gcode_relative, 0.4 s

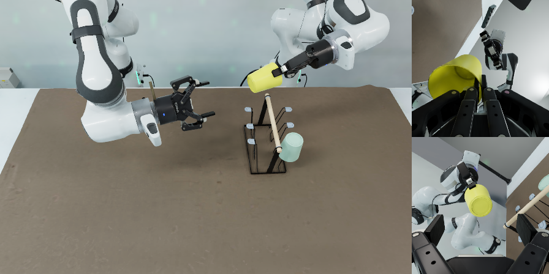R 513 7 325, -30 95 3, 49 18 -85, 88. L 434 199 347, 30 -92 -24, 54 -5 84, 6. Camera 1057 -29 880, -59 2 -81, 2 100 1

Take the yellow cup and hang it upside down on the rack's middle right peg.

T1 G91 G1 X-14.8 Y8.1 Z-9.9 A-0.2 B0.0 C0.0 S87.8
T2 G91 G1 X17.3 Y-31.5 Z-8.6 A-5.1 B-2.2 C-0.2 S0.0
